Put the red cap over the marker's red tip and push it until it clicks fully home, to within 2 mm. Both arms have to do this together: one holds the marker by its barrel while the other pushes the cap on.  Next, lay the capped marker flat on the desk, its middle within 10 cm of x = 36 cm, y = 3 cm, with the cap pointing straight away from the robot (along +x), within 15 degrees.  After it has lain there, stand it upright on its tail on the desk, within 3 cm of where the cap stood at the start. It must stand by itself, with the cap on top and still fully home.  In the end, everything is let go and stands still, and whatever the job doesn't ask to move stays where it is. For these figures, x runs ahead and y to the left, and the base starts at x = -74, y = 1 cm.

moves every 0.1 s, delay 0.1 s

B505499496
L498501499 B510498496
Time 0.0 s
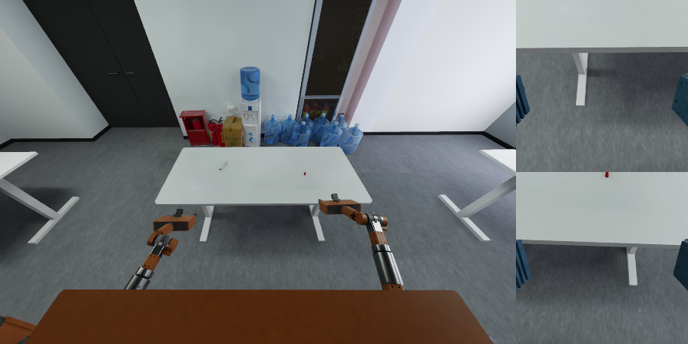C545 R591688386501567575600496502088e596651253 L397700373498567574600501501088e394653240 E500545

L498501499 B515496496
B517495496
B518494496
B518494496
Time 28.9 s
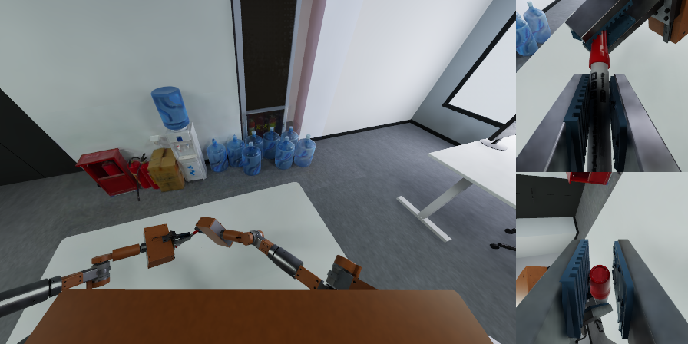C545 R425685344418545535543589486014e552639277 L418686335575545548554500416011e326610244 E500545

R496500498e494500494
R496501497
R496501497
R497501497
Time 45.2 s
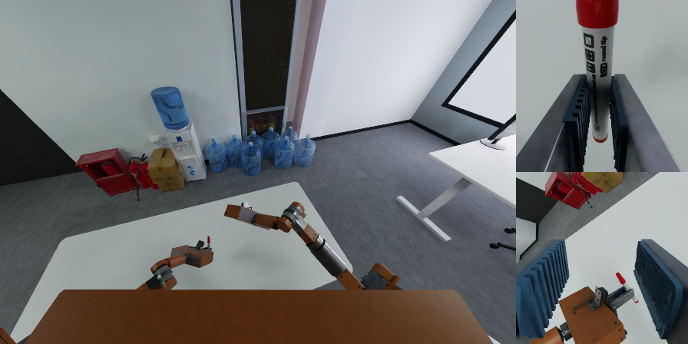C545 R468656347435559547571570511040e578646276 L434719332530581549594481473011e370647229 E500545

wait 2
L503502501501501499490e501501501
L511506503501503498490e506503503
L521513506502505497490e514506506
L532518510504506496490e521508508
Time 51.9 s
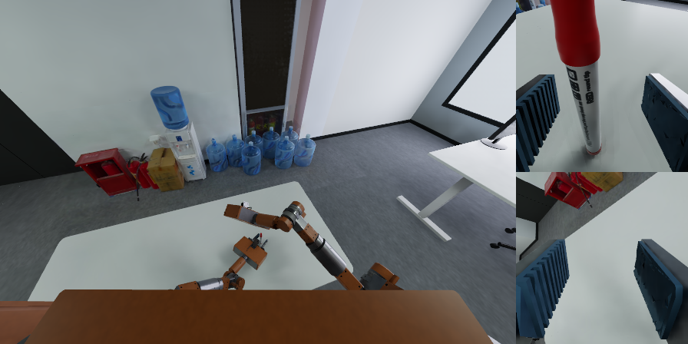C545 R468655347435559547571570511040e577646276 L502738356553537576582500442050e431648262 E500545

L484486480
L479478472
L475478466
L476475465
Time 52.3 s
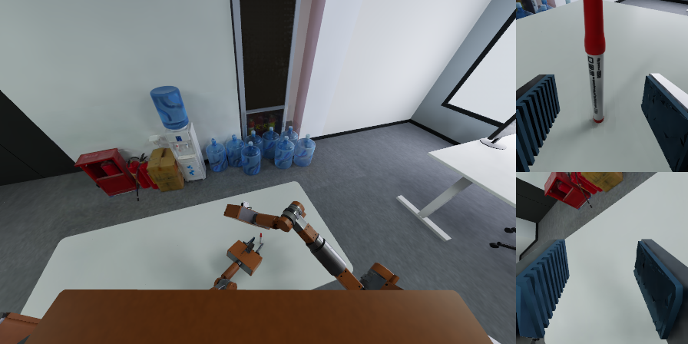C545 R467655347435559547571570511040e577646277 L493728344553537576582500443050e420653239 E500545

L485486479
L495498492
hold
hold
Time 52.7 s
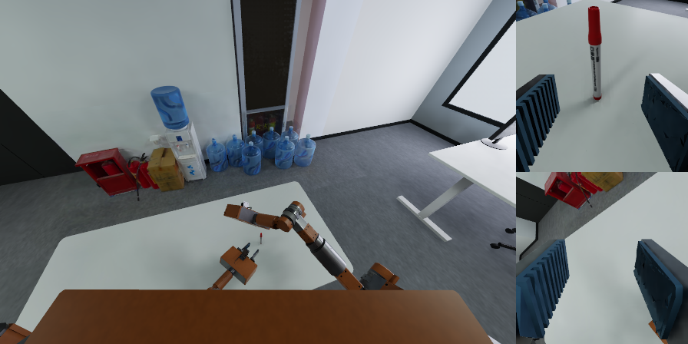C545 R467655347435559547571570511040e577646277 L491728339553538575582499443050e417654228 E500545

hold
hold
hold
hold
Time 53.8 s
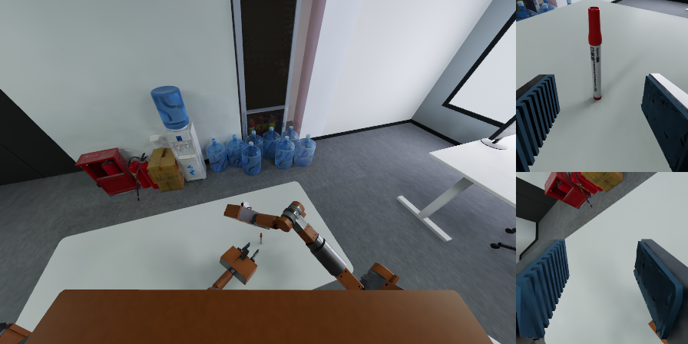C545 R467655347435559547571570511040e577646277 L491728339553538575582499443050e417654228 E500545

done
